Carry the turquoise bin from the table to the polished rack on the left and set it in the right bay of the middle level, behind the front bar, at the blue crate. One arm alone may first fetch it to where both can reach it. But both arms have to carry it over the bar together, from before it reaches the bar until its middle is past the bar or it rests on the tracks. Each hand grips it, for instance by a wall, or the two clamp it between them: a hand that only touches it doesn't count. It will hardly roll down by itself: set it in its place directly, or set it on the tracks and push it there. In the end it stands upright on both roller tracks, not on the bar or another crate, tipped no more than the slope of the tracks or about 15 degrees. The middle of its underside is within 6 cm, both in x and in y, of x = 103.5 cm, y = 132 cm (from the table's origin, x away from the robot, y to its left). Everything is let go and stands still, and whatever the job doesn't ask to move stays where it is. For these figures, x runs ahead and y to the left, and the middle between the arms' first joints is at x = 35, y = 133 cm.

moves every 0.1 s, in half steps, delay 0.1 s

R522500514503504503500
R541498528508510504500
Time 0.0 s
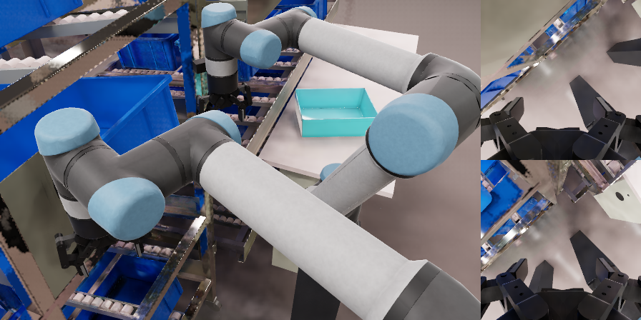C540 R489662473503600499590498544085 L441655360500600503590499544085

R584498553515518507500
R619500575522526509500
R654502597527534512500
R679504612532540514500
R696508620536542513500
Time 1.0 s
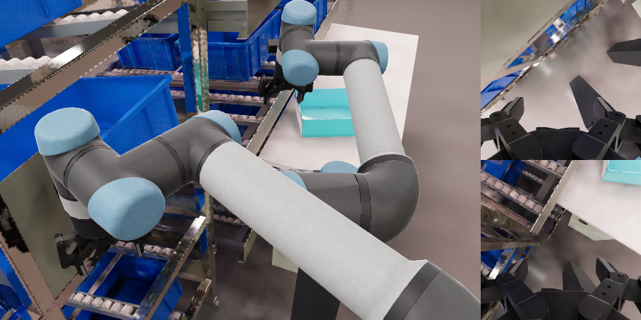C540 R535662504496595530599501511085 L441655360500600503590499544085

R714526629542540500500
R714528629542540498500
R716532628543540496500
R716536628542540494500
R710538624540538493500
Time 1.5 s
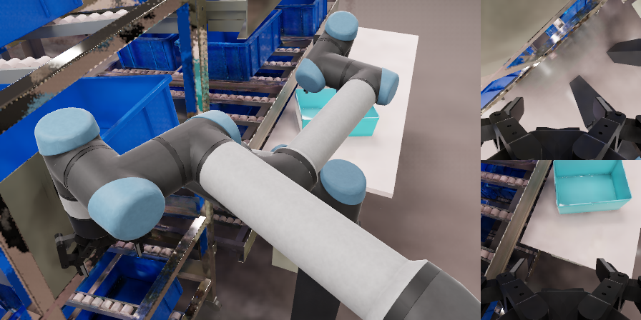C540 R567666524505586550599500490085 L441655360500600503590499544085

R703540620540536493500
R676538604533532493500
R650536590530528494500
R604530561520520495500
R564522537512512498500
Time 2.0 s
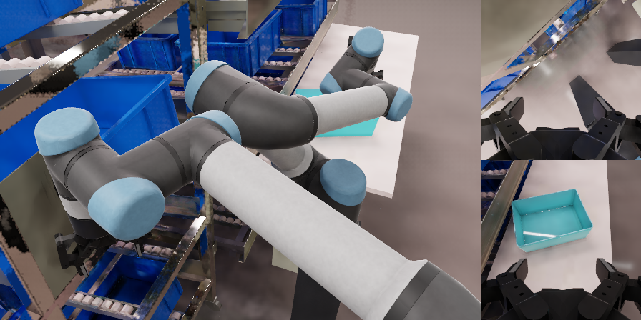C540 R594670541518575564596500473085 L441655360500600503590499544085

R534516518506506500500
R515512507
R507508502
R502508499
R500506500
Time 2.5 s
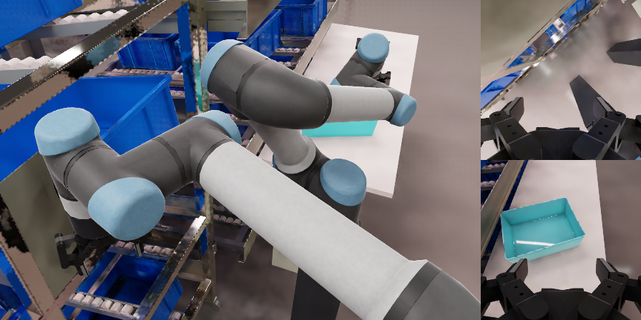C540 R598671543520573565596500471085 L441655360500600503590499544085

R499504498
hold
hold
hold
hold
hold
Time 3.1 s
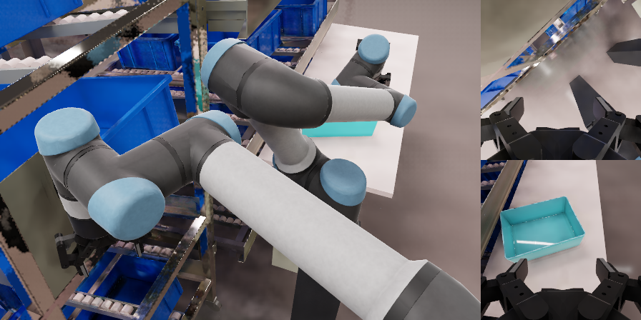C540 R598672543520573565596501470085 L441655360500600503590499544085

R514510510500496500461
R530520519502492499461
R557544537503484501461
R582562552503478503490
R603586572504472505471
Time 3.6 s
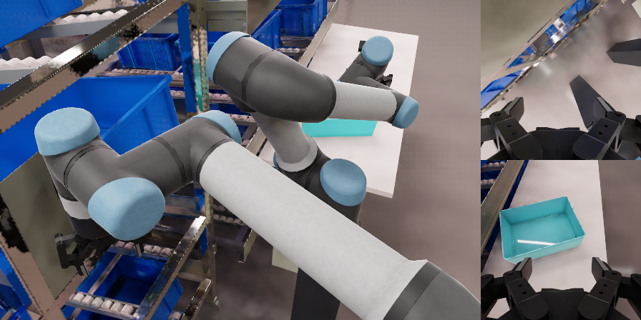C540 R602676546517573566597501474061 L441655360500600503590499544085

R619602586504468505485
R623616597506468504500
R622626606506470504500
R615636610506472504500
R610642614506474504500
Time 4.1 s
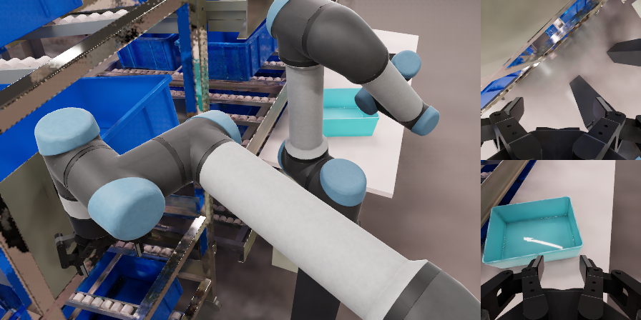C540 R619692559504572569599505490046 L441655360500600503590499544085

R597642614503476503500
R587640611503480503500
R568624599503484501500
R556606587503486501500
R536576562503490501500
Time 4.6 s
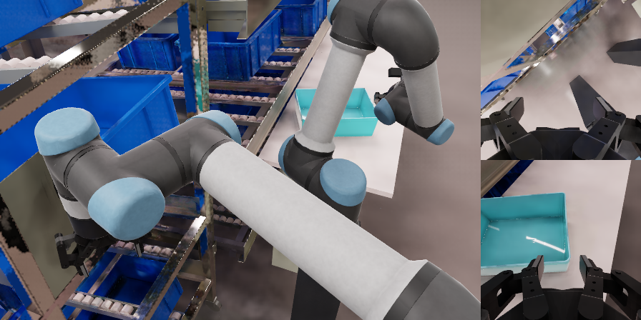C540 R633712575495571570600507500046 L441655360500600503590499544085

R521548541502494499500
R510526524
R503512514
R501506508
R500502506
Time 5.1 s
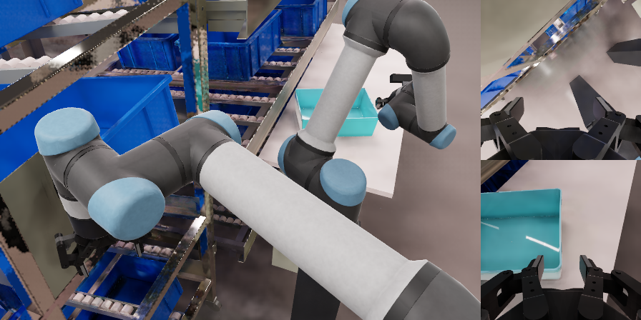C540 R636717579493571571600507503046 L441655360500600503590499544085

R499502504
hold
hold
hold
hold
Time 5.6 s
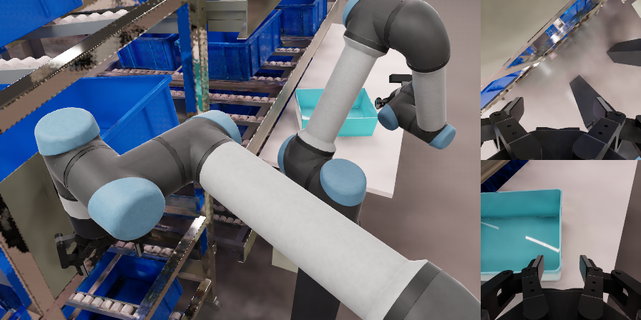C540 R636718580493570571600506503046 L441655360500600503590499544085

hold
R498514513
R497530527
R494556549499502503500
R491578567
R490590575
R492594579
R492582568
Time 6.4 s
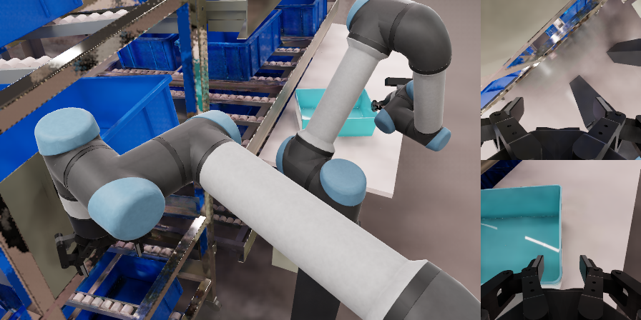C540 R635727588493571570600507502046 L441655360500600503590499544085

R493568558
R495548540
R497532527
R497520516500500500460
R500512511500500500460
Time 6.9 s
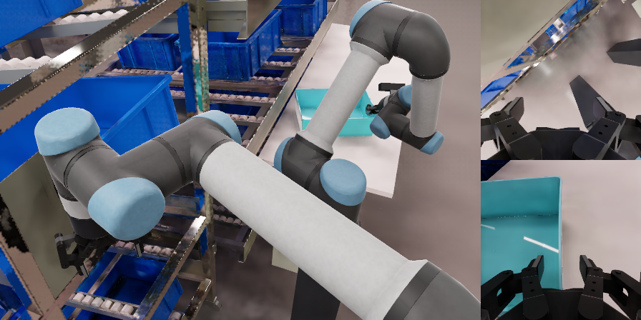C540 R634736595493571570600507502046 L441655360500600503590499544085

R500506506500500500460
R499504504
R501502502500500500464
R500502500500500500478
R500500500500500500492
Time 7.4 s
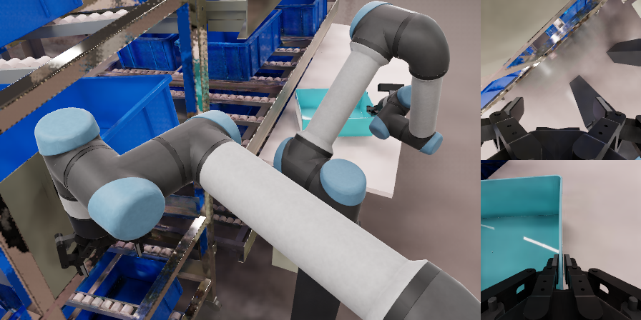C540 R634736596493571570600507502006 L441655360500600503590499544085

R500500500500500500494
R500500500500500500495
R500500500500500500495
R506480494500500500495
R513458489
R525420468498500501495
R535386448494500500495
R533376425487500500495
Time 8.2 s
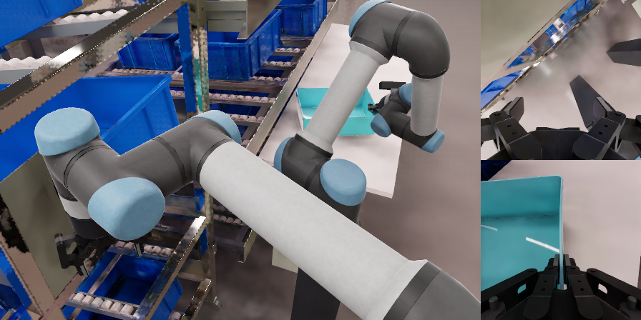C540 R636731594493571570600508502005 L441655360500600503590499544085

R530374409483500500495
R520406423485500499495
R512436443489500500495
R507462466493500498495
R504480482
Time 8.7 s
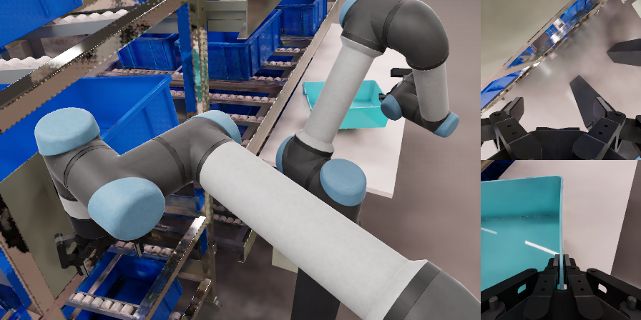C540 R639717584493576565600508502005 L441655360500600503590499544085

R504488488
R504492492
R502494495
R501496497
hold
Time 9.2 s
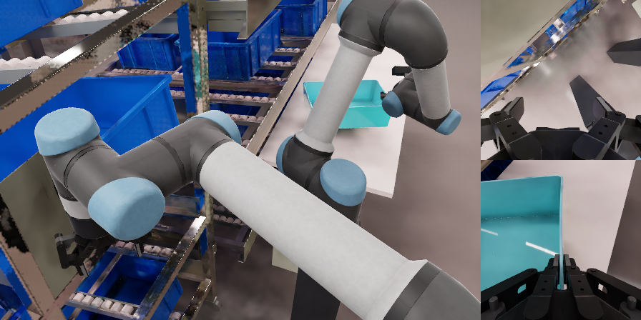C540 R639715583493577564600507502005 L441655360500600503590499544085

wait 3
R490484489492500503495
R481468475486500503495
R462440452473498503495
R449416433465498502495
R431390410454496501495
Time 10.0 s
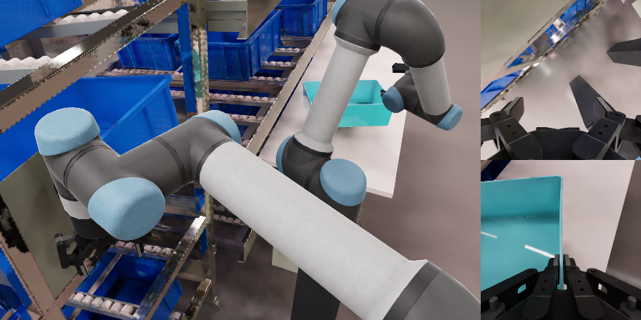C540 R637711579493581558600508501005 L441655360500600503590499544085

R416372394448494501495
R405360380442492499495
R396354371442488497495
R386354366441486495495
R379356364443482494495
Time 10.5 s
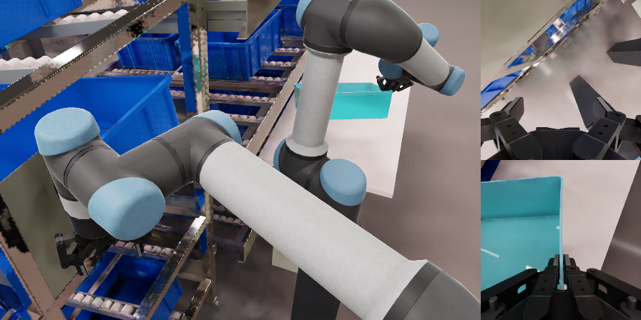C540 R624692562491594533600509502005 L441655360500600503590499544085

R368364364445478494495
R360372365447476493495
R352384365451472492495
R343392366454470490495
R338404368459468491495
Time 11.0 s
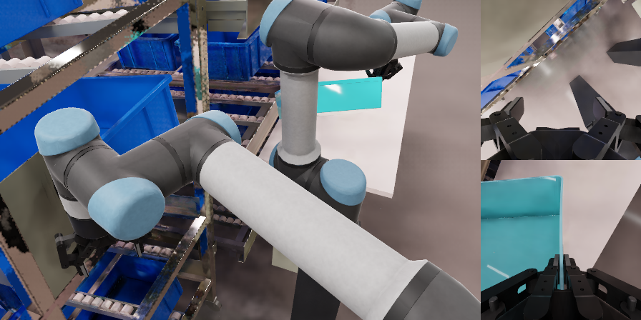C540 R604673542492600505599507511005 L441655360500600503590499544085

R333410367461466490495
R331420368464464489495
R329426367469462490495
R326434366473460488495
R326440366477458489495
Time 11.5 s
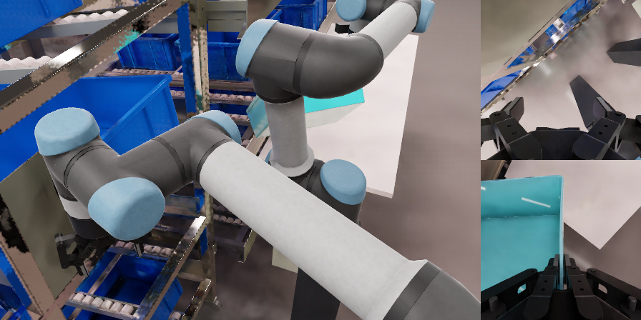C540 R579661523498599485596506528005 L441655360500600503590499544085

R326452364483456487495
R327460361487456488495
R327478357494456487495
R329492356499456490495
R330516358505458490495 L508510504500492500500
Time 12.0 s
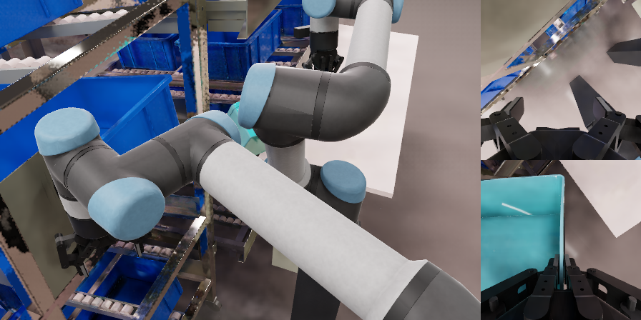C540 R552655503508597479588503548005 L441655360500600503590499544085

R332538359509458490495 L517520507503486501500
R338572374509460489495 L530536513503474501500
R343600389508460487495 L543548519505464502500
R351628408502460487495 L550558523505458502461
R359650424498460488495 L557564525508452504461
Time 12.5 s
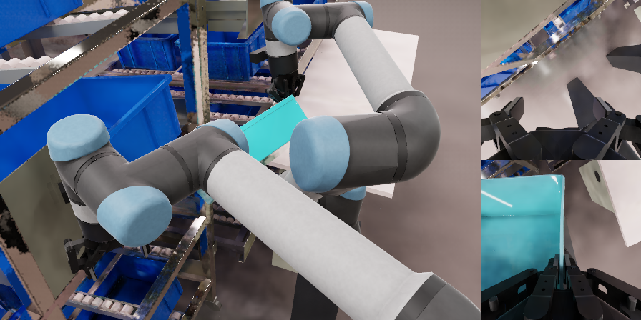C540 R527663484518597486576496565005 L445660362499600504584499554085

R367660421492458496495 L559566524508450504461
R371666416489456504495 L560568526508448504490
R381662395491456516495 L560570526508448504470
R390660379494458525495 L560570526508448504485
R405652361502464535495 L560570526508448504500
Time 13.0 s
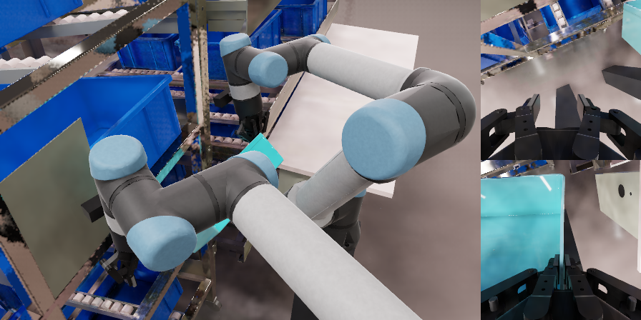C540 R508687472519597487560499580005 L454670366496600506567498574046

R416644351509468544495 L562570525508448504500
R434628352515474548495 L560570526508448504500
R448614357519480548495 L560570526508450504500
R464592377518484545495 L553562524507454502500
R474576395516488539495 L548554522505460502500
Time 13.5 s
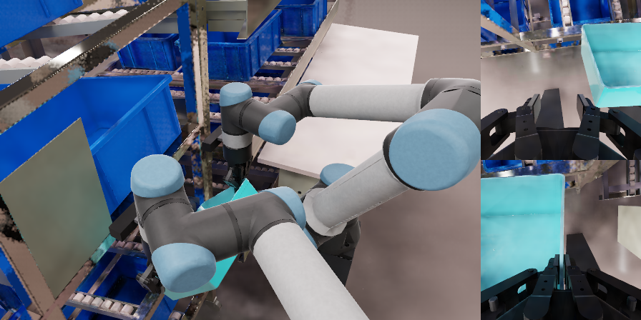C540 R497707451498600494547506588005 L463681369493599508545496589046

R483552427510492528495 L533538516505472502500
R490532453507494519495 L522524509503482501500
R495518474503498509495 L513514506503490501500
R497508486 L506506504
R499504492
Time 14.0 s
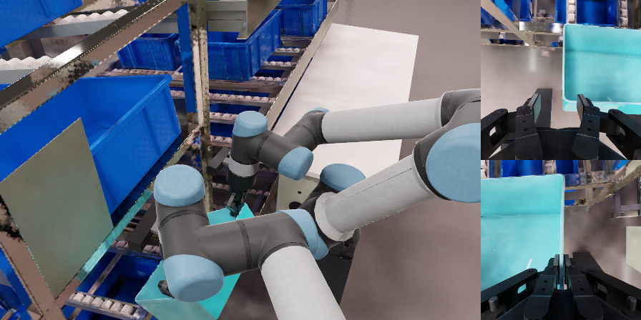C540 R495713443486599499543507590005 L467685371491599509535495594046

R501502496
hold
hold
hold
hold
